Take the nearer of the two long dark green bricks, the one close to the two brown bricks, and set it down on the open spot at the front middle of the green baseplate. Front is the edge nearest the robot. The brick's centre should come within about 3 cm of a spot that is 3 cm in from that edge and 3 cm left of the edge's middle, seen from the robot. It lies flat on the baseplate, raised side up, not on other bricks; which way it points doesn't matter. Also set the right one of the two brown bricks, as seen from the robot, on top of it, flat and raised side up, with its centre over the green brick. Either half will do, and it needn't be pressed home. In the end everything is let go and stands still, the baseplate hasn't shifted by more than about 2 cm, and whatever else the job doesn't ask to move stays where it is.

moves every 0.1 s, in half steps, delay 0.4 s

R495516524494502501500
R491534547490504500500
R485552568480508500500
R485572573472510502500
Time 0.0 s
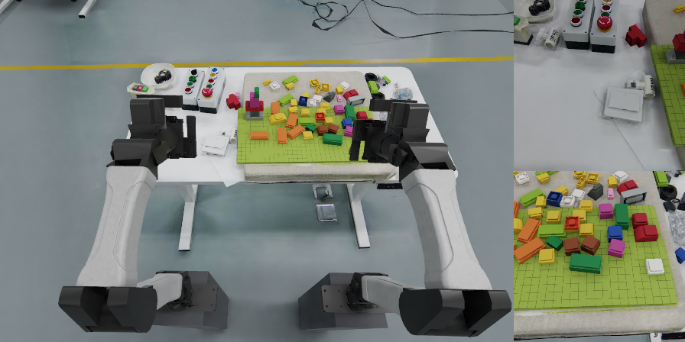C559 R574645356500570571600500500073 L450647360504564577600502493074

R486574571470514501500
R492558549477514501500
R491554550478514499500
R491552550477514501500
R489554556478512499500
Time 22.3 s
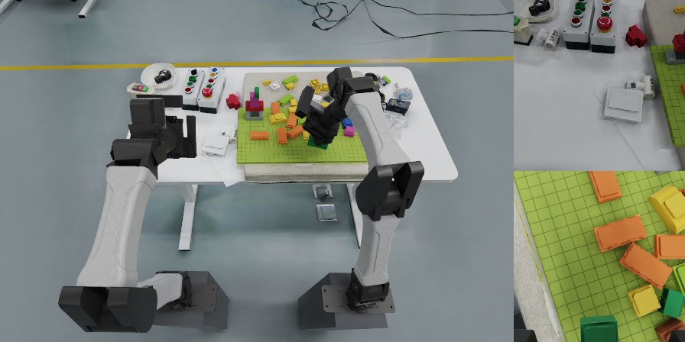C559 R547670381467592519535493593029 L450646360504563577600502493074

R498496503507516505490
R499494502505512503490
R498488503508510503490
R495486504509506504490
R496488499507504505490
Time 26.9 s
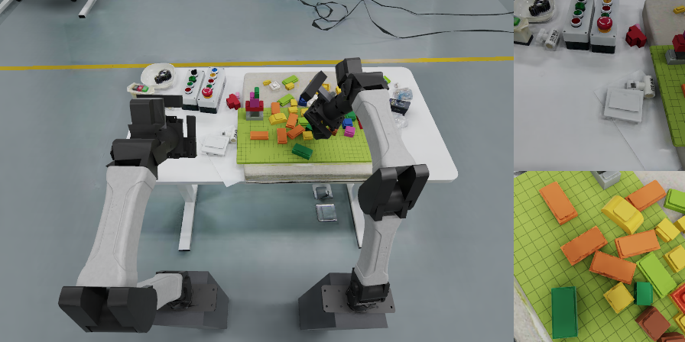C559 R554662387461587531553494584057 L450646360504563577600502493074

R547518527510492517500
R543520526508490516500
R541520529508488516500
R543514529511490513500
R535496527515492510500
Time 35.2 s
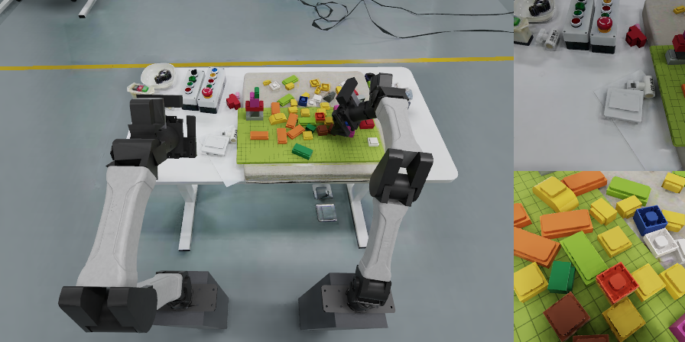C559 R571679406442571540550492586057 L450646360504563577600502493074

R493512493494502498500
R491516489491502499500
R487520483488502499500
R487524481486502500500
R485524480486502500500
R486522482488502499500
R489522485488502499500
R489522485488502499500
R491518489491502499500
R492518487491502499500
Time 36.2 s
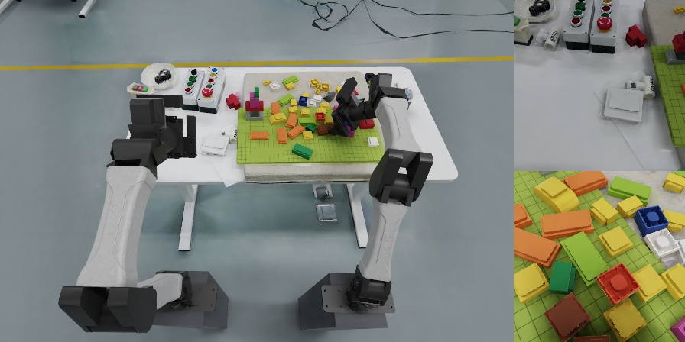C559 R570680406442572539550494586057 L450646360504563577600502493074

R490518486491502499500
R490518486491502499500
R491516489491502499500
R493512490491502499500
R491512491492502497500
R491510491494502498500
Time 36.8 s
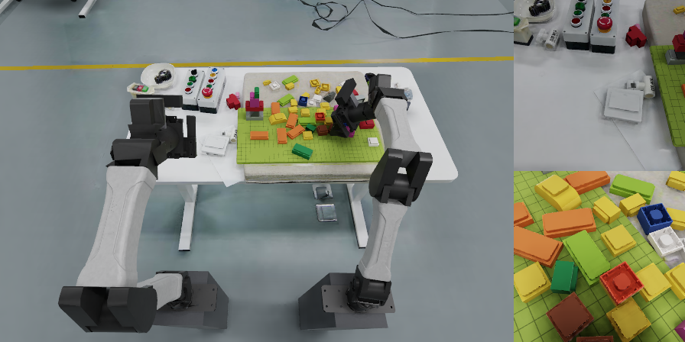C559 R570681405442572538550495587057 L450646360504563577600502493074

R491510491494502498500
R491512491494502498500
R491510491494502498500
R491510491494502498500
R491512491491502499500
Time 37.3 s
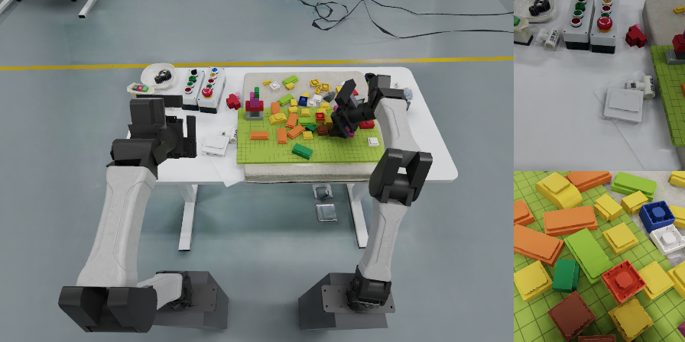C559 R570681405442572537550495587057 L450646360504563577600502493074

R491512491491502499500
R491510491494502498500
R492510494
R492510494494502498500
R491512491494502498500
R491510491494502498500
R491512491491502499500
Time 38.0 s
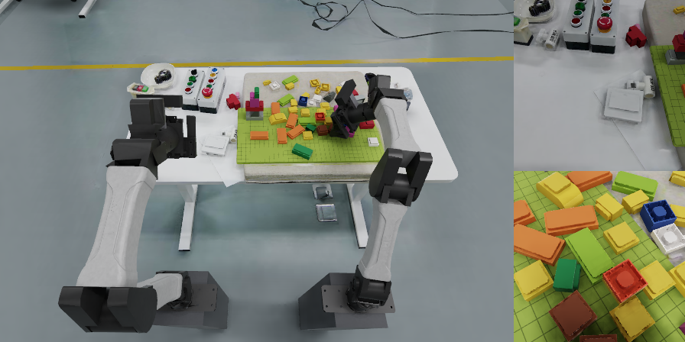C559 R570681405442572538550495587057 L450646360504563577600502493074

R491512489491502499500
R491510491494502498500
R492510494494502498500
R491510491494502498500
R491510491494502498460
R491510491494502498460
R491510491494502498460
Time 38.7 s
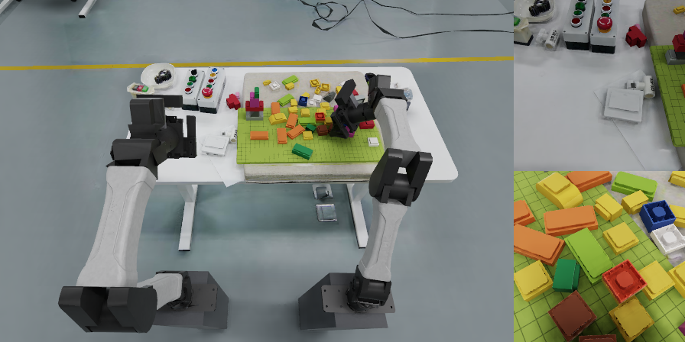C559 R570681405442572537550495587057 L450646360504563577600502493074

R491510491494502498472
R493510493494502498473
R494510491494502498473
R496510492
R496510492
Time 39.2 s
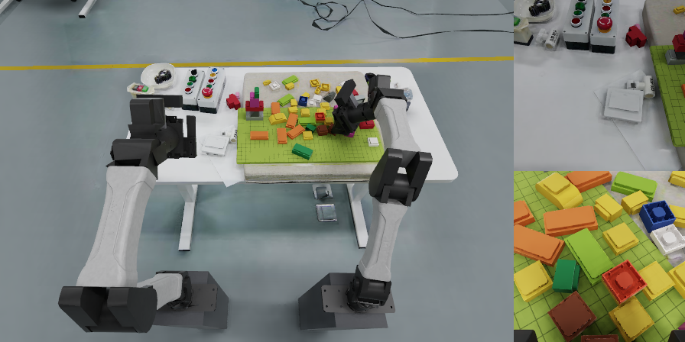C559 R570681405442572537550496586028 L450646360504563577600502493074

R497510493
R497510490
R499510492
R497510490
R499510492
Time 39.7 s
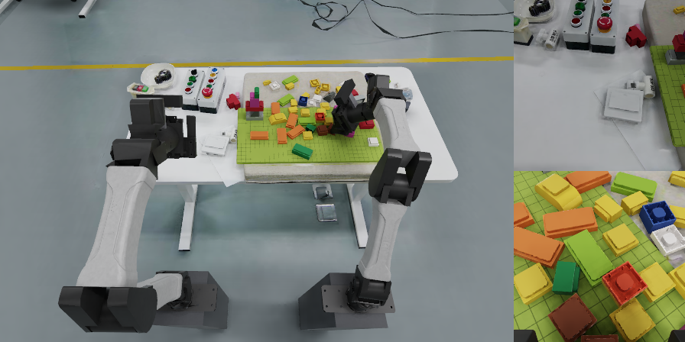C559 R569681405442572537551496586028 L450646360504563577600502493074

R497510490
R497480490500500497490
R497450488504500498490
R491410469
R485370455507500497490
R468366455514500498490
R452372461523502499490
R438398449517502500490
R453440452506502502490
R457470454
R454482455
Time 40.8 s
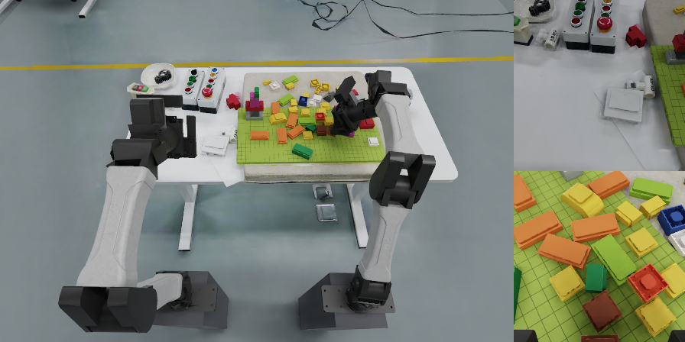C559 R565669397442573536550497586028 L450646360504563577600502493074

R444476445500506500490
R451464455
R450464457504506501490
R450478457504506501490
R444492450502506501490
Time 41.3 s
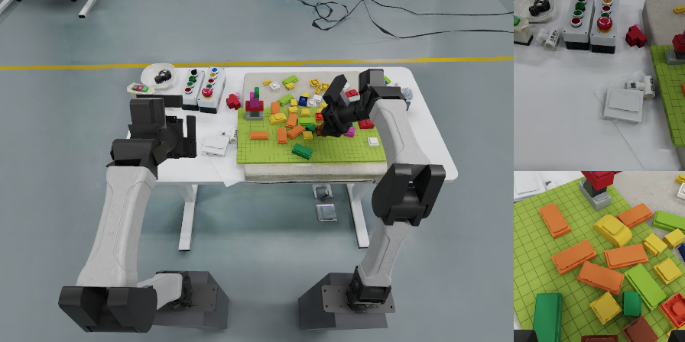C559 R553665388442573536550496587028 L450646360504563577600502493074

R459490461
R480504480500506500490
R495514497503506500490
R503522500503506500490
R501520496
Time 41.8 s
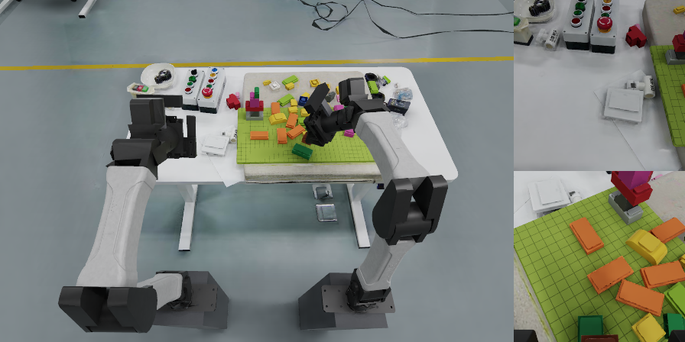C559 R539665379442573536549496587028 L450646360504563577600502493074

R497510498
R497500498
R498498499
R500500500
R500502500
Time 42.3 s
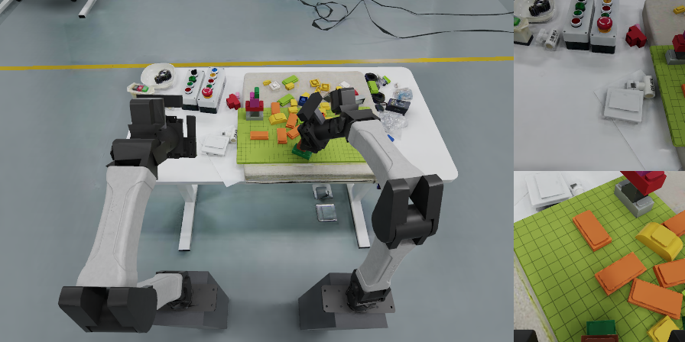C559 R539672380443573538552496586028 L450646360504563577600502493074

R502504501
R502508501
R500506500
R501504498
hold
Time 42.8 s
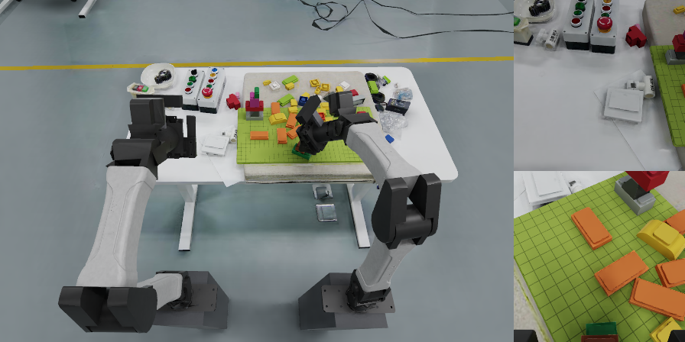C559 R539674380443572539552495585028 L450646360504563577600502493074

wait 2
R501500498498500499529
R501498498498500499529
R500498500500500500527
R500498500500500500506
hold
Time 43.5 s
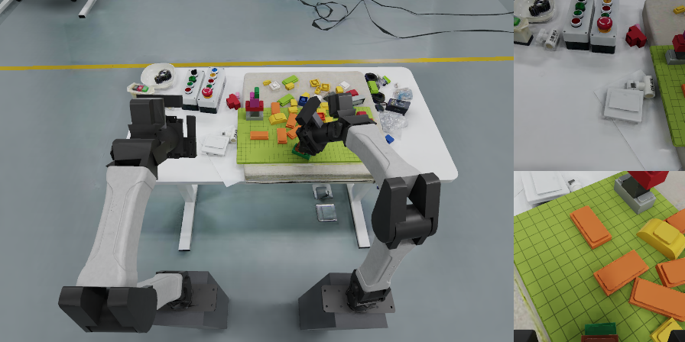C559 R539675380443572539552495585040 L450646360504563577600502493074

hold
hold
hold
hold
hold
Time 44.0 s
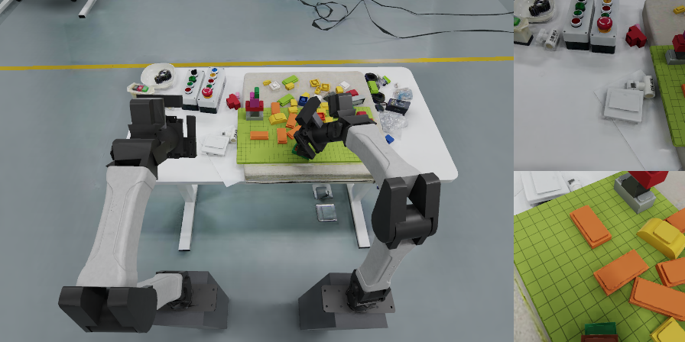C559 R539675380443572539552495585056 L450646360504563577600502493074

hold
R505474496
R510452493
R522416494
R532384501513500502500
R543372494518500503500
R551366490520498502500
R535394496522496504500
R515424506522494504500
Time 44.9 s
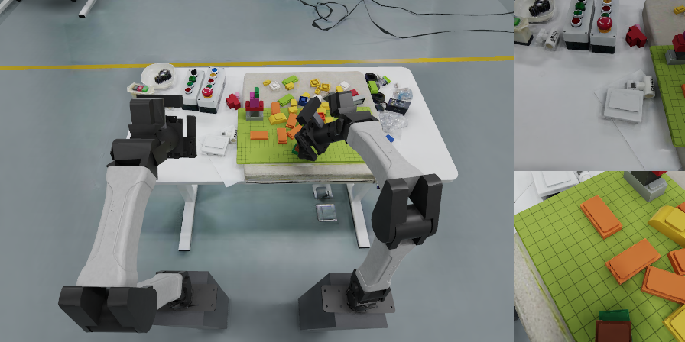C559 R541669375445577532553502585056 L450646360504563577600502493074

R503454507517494504500
R501466506512494504500
R501466506512496504500
R501468506512496504500
R501468506512496504500
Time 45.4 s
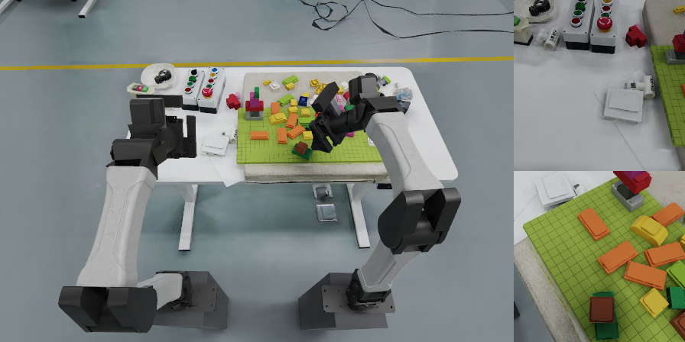C559 R547658374445575536553499585056 L450646360504563577600502493074

R501468506510496503500
R503468507510496503500
R503466507513496502500
R501466508513496502500
R501466508513496502500
R501466508513496502500
R501466508512496504500
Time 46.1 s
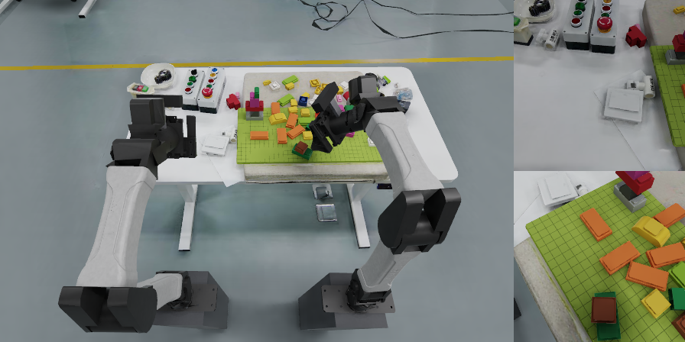C559 R547658373444575535553499585056 L450646360504563577600502493074

R501468508512498504500
R503470507510498503500
R504472505510498503500
R503472507510498503500
R504472505510498503500
R504472505510498503500
R504472505510498503500
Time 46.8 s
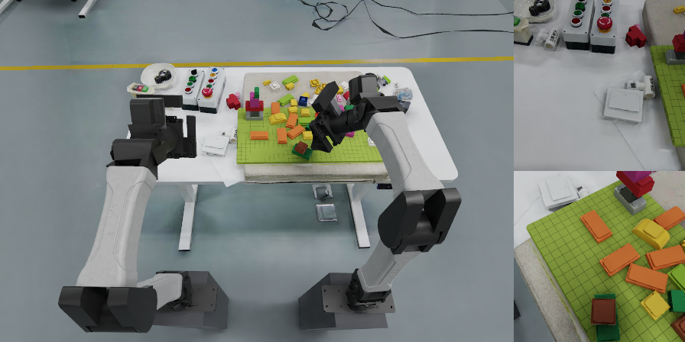C559 R547658373444574536552499585056 L450646360504563577600502493074

R504472505510498503500
R504472505509500501500
R503474507509500501500
R499478504507500500500
R500486503
R500488503
R500488503
R500488503
R500488503
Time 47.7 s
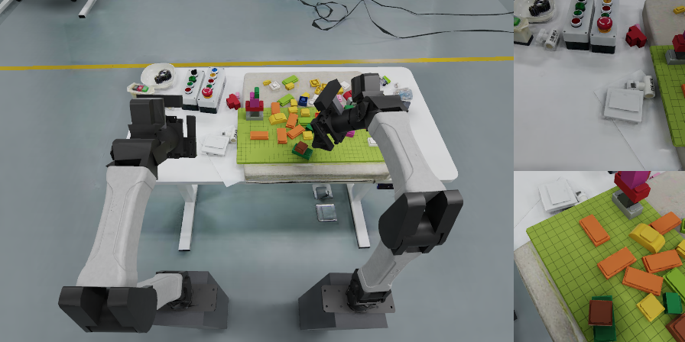C559 R547656374443574537552497585056 L450646360504563577600502493074

R500488503
R500490500
R500496500
hold
hold
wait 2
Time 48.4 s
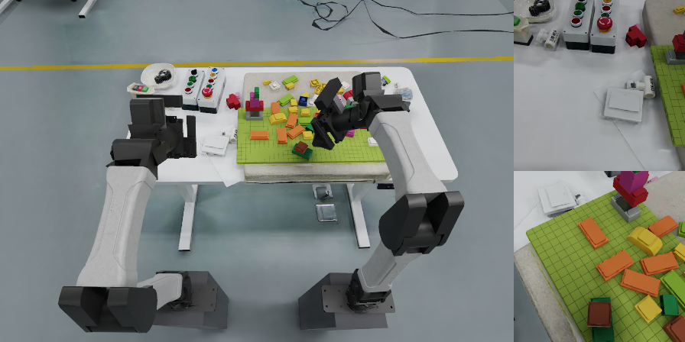C559 R547654374443573538552496585056 L450646360504563577600502493074

hold
hold
hold
hold
hold
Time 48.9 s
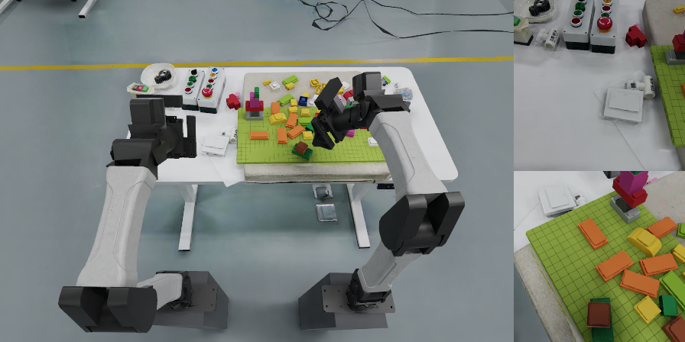C559 R547654374443573539552495585056 L450646360504563577600502493074

done
